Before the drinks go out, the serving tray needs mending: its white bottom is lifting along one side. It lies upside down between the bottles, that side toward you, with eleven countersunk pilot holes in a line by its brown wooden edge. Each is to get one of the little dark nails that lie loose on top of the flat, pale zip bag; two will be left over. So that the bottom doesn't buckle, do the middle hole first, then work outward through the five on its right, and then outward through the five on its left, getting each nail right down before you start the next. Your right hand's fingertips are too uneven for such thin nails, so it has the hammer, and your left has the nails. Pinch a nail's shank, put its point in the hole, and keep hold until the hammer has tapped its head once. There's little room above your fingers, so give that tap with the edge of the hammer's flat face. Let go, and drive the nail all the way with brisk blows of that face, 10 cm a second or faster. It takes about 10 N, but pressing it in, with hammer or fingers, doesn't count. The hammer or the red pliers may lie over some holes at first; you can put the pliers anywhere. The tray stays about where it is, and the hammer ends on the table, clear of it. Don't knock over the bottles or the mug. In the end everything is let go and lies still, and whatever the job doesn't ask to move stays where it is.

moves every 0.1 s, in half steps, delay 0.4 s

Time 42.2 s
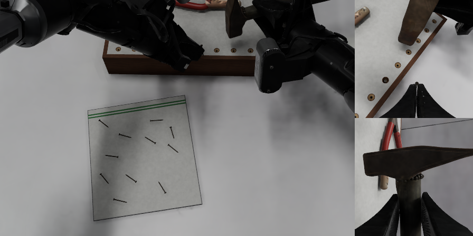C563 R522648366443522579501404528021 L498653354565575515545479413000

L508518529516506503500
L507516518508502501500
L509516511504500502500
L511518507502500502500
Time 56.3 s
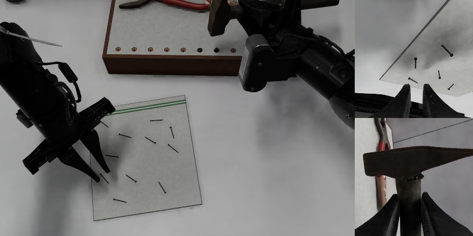C563 R516647365440516579513405530021 L459668309540580455577497563012

R512458495484498533490 L498520502
R514436497481498543490 L498520502
R506480496493500517490 L498518502
R495538492503500486490 L498516502
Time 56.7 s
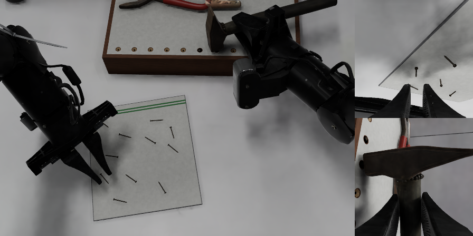C563 R515654365442520579501403525021 L459671309539579453577499564012

R489582487511500461490 L498516500
R485600483513500451490 L498516500
R493544488503500482490 L500514500
R504484496493500515490 L500512500
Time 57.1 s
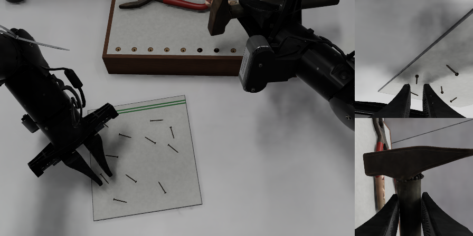C563 R516647365440516579514405529021 L459673309539579453577500564012

R510458497482498533490 L500510498
R514436499481498543490 L500508498
R506480496493500517490 L500508498
R495536492505500486490 L500508498
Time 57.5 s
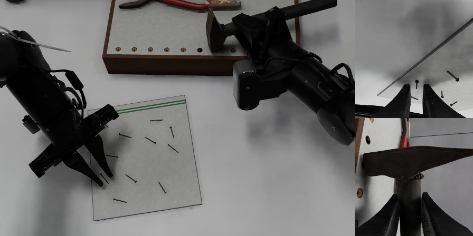C563 R515654364442520579501403525021 L459674309539580453577500564012

R489580487511500461490 L500506500
R485600481513500451490 L500506500
R491544489503500482490 L500504500
R504484496495500512490 L500504500
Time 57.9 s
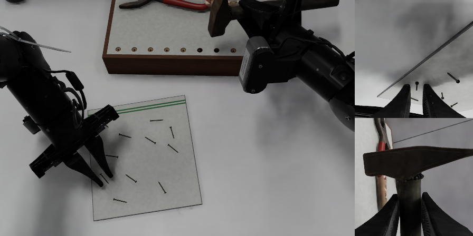C563 R516648365440516579514405529021 L459674309539579453577500564012

R512458497482498533490 L498504500
R514434499481498543490 L498504500
R506478496493500517490 L498504500
R495536492503500486490 L500504500
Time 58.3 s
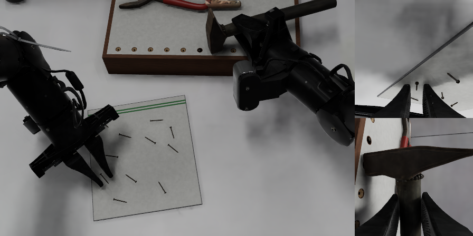C563 R515655364442520579501403525021 L459674309539579453577500564012

R489580487511500461490 L500504500
R485592483511500455490 L498504500
R487574483508500465490 L498504500
R495530490503500486490 L498504500
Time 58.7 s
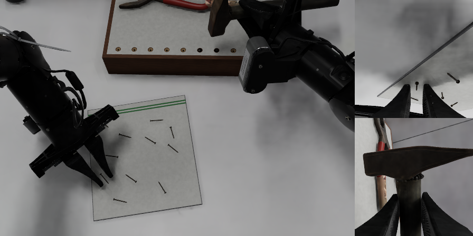C563 R516648365440516579514405529021 L459674309539579453577500564012

R502512494494500498490 L500504500
R504506496490500505490 L500504500
R504500498488500507490 L498504500
R504494498492498507490 L498504500
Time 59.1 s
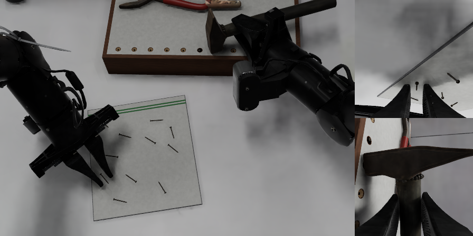C563 R514654364443519580498402522021 L459674309539579453577500564012

R504486500495498508490 L498504500
R502484502497500508490 L500504500
R502482502497500508490 L500504500
R500482502498500506490 L498504500
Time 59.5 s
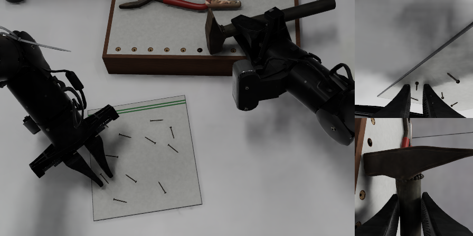C563 R514655364442521579500403526021 L459674309539579453577500564012

R500484502498500506490 L498504500
R500490502 L498504500
R500496500 L500504500
L500504500
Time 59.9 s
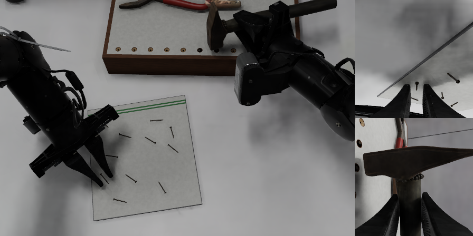C563 R515652364441520578505404528021 L459674309539579453577500564012

L498504500
L498504500
L498504500
L500504500
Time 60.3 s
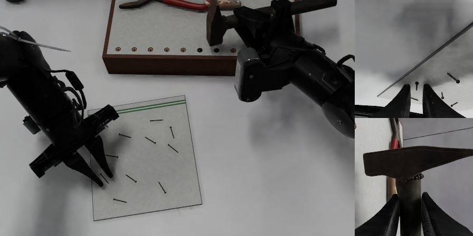C563 R515651365441519579507404528021 L459674309539579453577500564012

L500504500
L498504500500500500488
L498504500500500500488
L498504498
L496504496
L496504498
L496504498
L498504498
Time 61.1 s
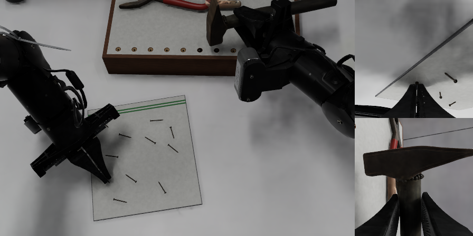C563 R515651365441519579507404528021 L459674310540579453577500564000

L498504496
L496486498
L496468498
L496470496
L498474496
L498478498
L498480500
L498480500
L498482498
L498486500
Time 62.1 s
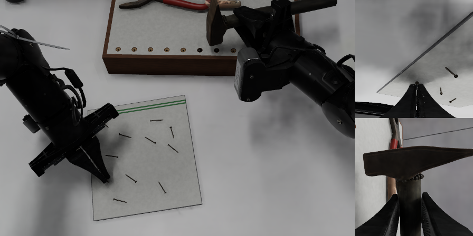C563 R515651365441519579507404528021 L459673309540578453577500564000

L498492500
L498496500
hold
hold
